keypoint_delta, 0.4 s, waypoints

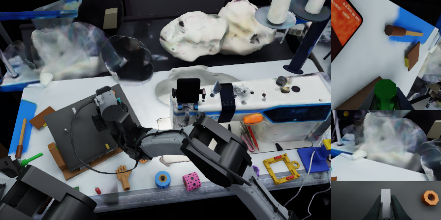R -212 694 526, -54 17 82, 84 0 55, 8. L -427 735 323, -17 69 71, -39 -70 59, 17. Camera 820, 0 81 58, 100 0 0

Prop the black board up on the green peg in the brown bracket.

R518460471503450506495452501 L500500500506512490493488510
